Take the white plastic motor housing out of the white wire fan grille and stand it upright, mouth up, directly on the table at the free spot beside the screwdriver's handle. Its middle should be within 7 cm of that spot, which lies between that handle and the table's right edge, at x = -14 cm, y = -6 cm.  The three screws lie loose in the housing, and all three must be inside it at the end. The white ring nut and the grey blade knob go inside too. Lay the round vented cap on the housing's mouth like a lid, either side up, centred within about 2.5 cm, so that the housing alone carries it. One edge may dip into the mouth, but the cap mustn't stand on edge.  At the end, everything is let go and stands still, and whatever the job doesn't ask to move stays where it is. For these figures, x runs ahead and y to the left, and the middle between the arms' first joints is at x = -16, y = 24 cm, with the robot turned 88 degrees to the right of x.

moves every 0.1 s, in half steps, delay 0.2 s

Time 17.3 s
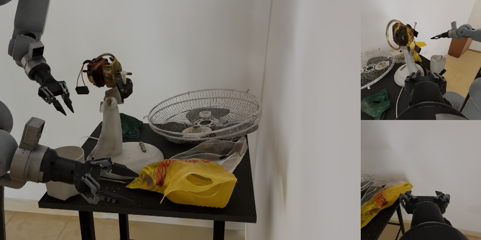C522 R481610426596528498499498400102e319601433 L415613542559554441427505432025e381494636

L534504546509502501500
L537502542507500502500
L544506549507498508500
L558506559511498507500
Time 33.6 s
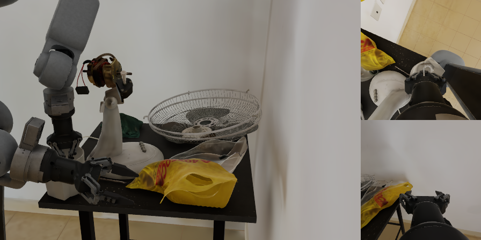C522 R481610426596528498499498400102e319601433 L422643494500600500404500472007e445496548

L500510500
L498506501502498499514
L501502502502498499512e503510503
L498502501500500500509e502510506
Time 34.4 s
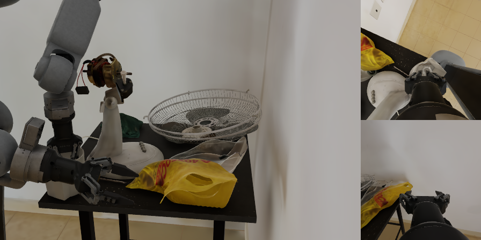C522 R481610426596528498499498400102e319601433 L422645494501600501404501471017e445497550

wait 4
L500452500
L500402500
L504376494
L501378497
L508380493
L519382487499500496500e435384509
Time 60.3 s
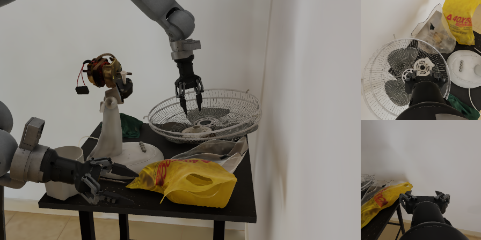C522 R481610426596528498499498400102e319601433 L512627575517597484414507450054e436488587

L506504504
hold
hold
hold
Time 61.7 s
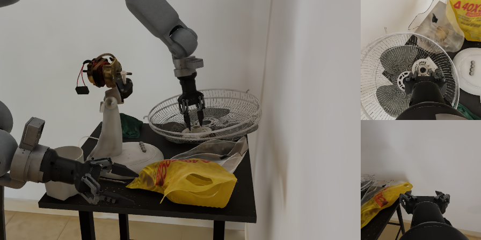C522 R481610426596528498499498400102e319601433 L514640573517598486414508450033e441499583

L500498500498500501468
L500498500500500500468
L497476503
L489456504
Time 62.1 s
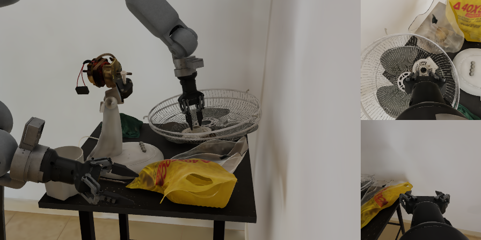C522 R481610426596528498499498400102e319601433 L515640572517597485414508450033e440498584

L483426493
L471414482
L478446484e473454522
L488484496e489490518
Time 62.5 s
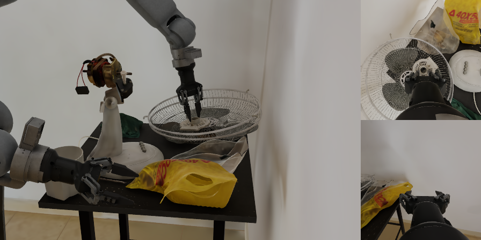C522 R481610426596528498499498400102e319601433 L512627571518597486414509450033e437490585

L492504501
hold
hold
hold
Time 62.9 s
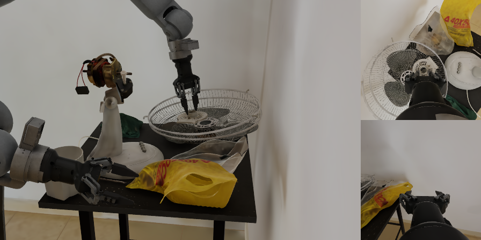C522 R481610426596528498499498400102e319601433 L510625570518597486414509450033e434484587

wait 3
L485460482497508505490
L472420461496516508490
L475396449497518505490
L470398447498520507490
L463402451497520509490e468450498
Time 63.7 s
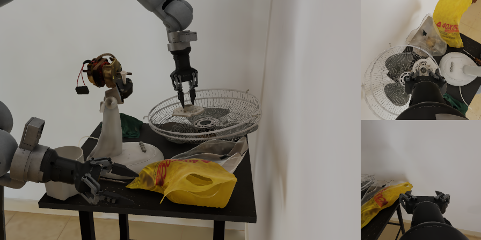C522 R481610426596528498499498400102e319601433 L506612564513598482409504458033e431478587

L470400453497520509490e467454503
L472400446496518508490
L470400449496518506490
L465400446496520506490
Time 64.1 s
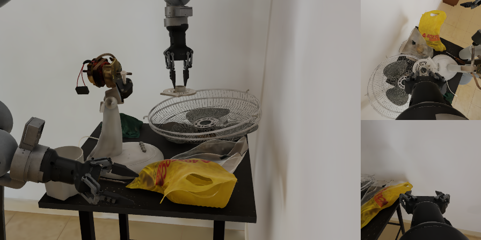C522 R481610426596528498499498400102e319601433 L499593554502598480404496471033e424467585

L461404448496520508490
L456408443496518506490
L453410442495516504490e465468501
L444416441496516506490e462470506
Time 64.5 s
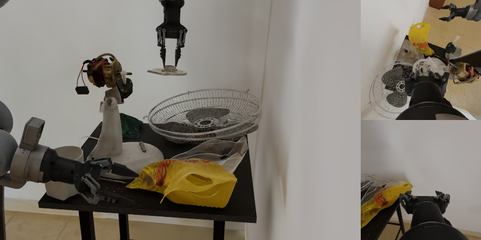C522 R481610426596528498499498400102e319601433 L490574543495597476402491484033e418459583

L439422436493514504490
L442440448494510502490
L444456453494508502490
L446464459495506504490
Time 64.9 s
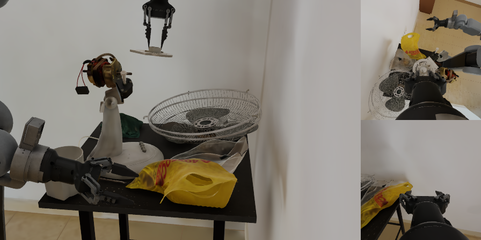C522 R481610426596528498499498400102e319601433 L479558532490596473401488494033e411453583

L464476474
L461482473496502499490
L448484465496502499490
L435480458494504500490
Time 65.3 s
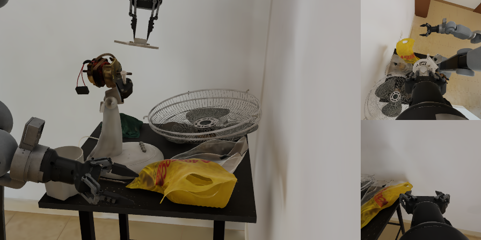C522 R481610426596528498499498400102e319601433 L471553526488595471401486496033e405449584

L458488474
L456496477496500501490e472482497
L447498467494496500490e461478498
L434500465495498497490
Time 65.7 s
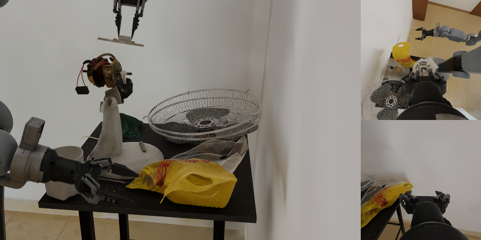C522 R481610426596528498499498400102e319601433 L461551519488594467401486497033e399446586

L453504480
L453512478498500501490
L448518471497496499490e469482489
L434520465497496499490e461478484
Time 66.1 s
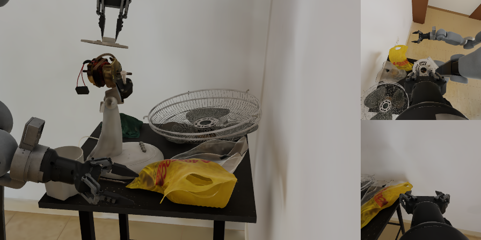C522 R481610426596528498499498400102e319601433 L452552513490593464401488496033e392443586

L454516482
L459526484502500499490
L458538476503496497490
L442546471503496497490e482480464
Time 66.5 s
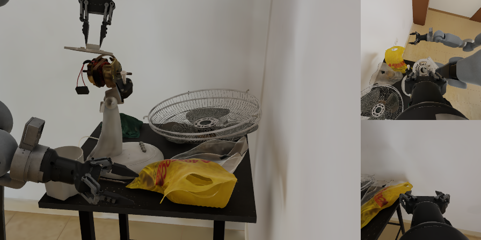C522 R481610426596528498499498400102e319601433 L443555507492592463401489494033e388440584

L458530482e484482465
L467538490506500498490
L472550484508496497490
L457562478510496499490
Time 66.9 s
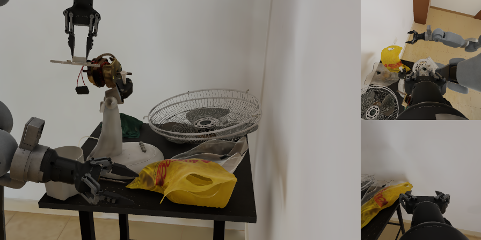C522 R481610426596528498499498400102e319601433 L436563503496593464401492491033e386438578

L468540487506498500490
L473544490506500500490e527506485
L478558486508498497490e543510477
L467570484510498499490
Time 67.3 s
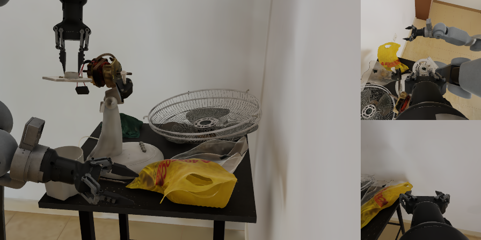C522 R481610426596528498499498400102e319601433 L430572499498595469401494488033e390438572

L476544491508498499490
L480546492508498499490e542516480
L485560488509496497490e561526475
L474572485512498498490
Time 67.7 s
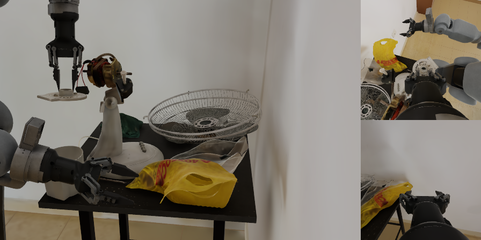C522 R481610426596528498499498400102e319601433 L427583497501597475401498485033e397440565

L483546493508500499490
L487546494508498499490e555532482
L491560492509496497490e572548476
L481568487510498499490
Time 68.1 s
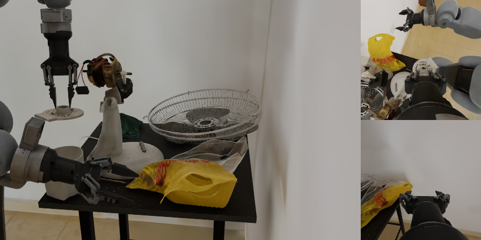C522 R481610426596528498499498400102e319601433 L424595495504598482401501483033e408445557

L489546491508498499490
L495536491506498500490e551544489
L499536492506498498490e558554504
L491536491504498501490
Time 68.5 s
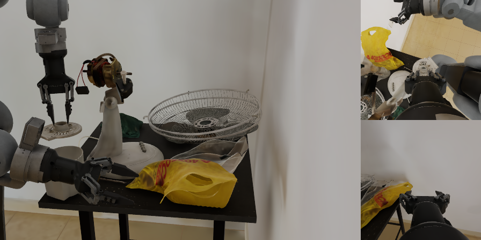C522 R481610426596528498499498400102e319601433 L422605494505599489402503482033e418452551

L494526494504498499490
L498522494504500499490e531536498
L499518496e535540511
L498516494503498501490
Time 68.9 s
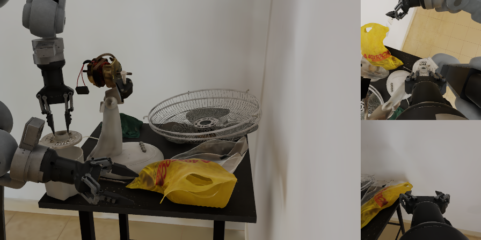C522 R481610426596528498499498400102e319601433 L421611493506600492402504481033e425459550

L499512496
L498514494e522528501
L499514496502500499490e526532508
L497510497
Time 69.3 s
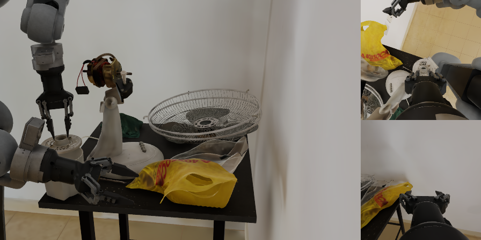C522 R481610426596528498499498400102e319601433 L420614493506600494402505481033e429464550

L501504496
hold
hold
hold
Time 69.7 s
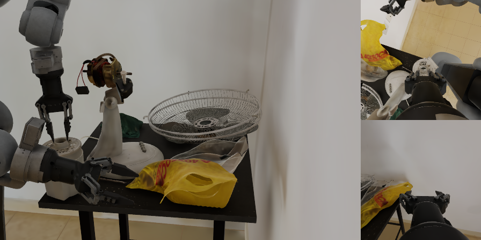C522 R481610426596528498499498400102e319601433 L420616492506600494402505481033e432468550

hold
L498510501501498497490
L498518501503498495490
L496520501505500496490
L495516504e522534503
L499510503e525536519
L497510499500500500490
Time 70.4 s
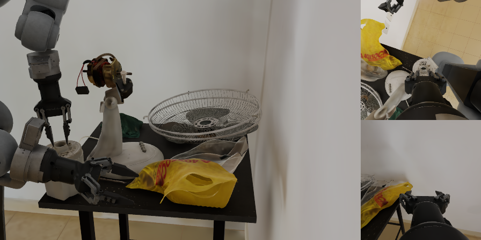C522 R481610426596528498499498400102e319601433 L420619493509600497402508480033e433470547

L501512497
L499514498e515528506
L500510500e516528511
L499504498500500500516
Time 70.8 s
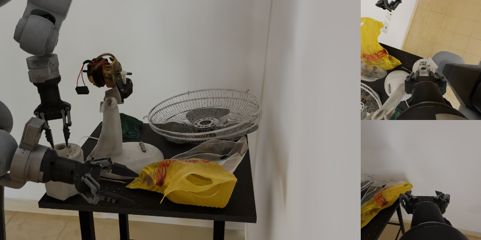C522 R481610426596528498499498400102e319601433 L420621493509600497402509480033e436475549

L502502499499500498516
L503500501499500498514
L499500503500500500505
hold
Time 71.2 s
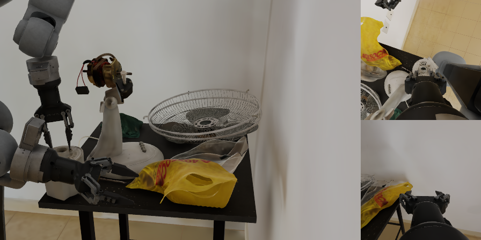C522 R481610426596528498499498400102e319601433 L420622492510599497402509480046e438477550

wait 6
L498478501
L496454501
L499420496
L499400498
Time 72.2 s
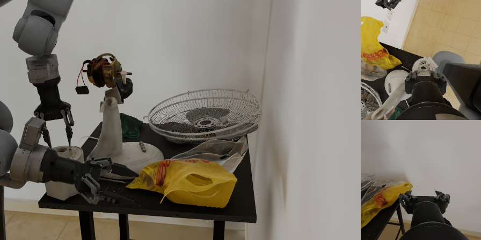C522 R481610426596528498499498400102e319601433 L419618493509600497402509480047e435474552

L503434495
L501478496
L496500499
hold
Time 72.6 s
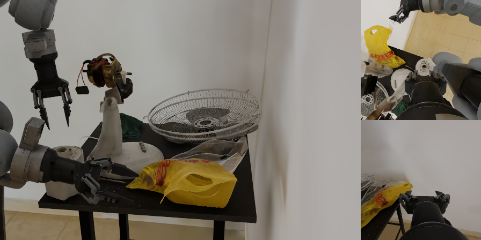C522 R481610426596528498499498400102e319601433 L420605493510599497402509480047e430465558

hold
hold
hold
hold
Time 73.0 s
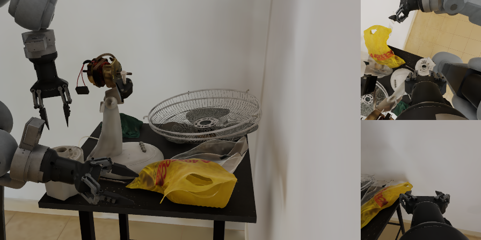C522 R481610426596528498499498400102e319601433 L420605493510599497402509480047e430465558

hold
hold
hold
hold
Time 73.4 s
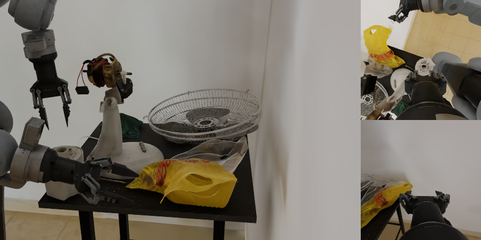C522 R481610426596528498499498400102e319601433 L419605493510599497402509480047e430465558

hold
hold
hold
hold
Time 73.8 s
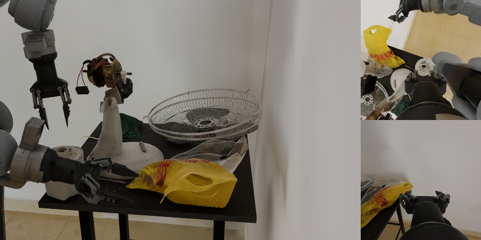C522 R481610426596528498499498400102e319601433 L419605493510599497402509480047e430465558

done
